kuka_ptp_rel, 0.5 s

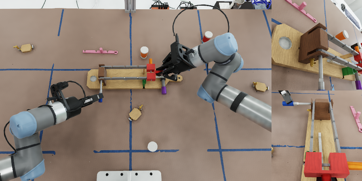R joints 44 -56 65 -15 130 -6, 537 -137 85, 3 66 -75, 100 -1 3, 18. L joints -21 -106 -90 -165 -80 -89, 420 134 85, 50 -63 -60, -2 -70 71, 16. Camera 173 -11 813, 35 -2 -94, -2 -100 2

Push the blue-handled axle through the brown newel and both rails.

R: PTP_REL {A1 0.04, A2 -0.05, A3 -0.01, A4 -0.04, A5 0.03, A6 0.00}
R: GRIP(0.0)
L: PTP_REL {A1 -0.52, A2 -0.42, A3 0.51, A4 0.02, A5 -0.47, A6 -0.04}
L: GRIP(0.3)
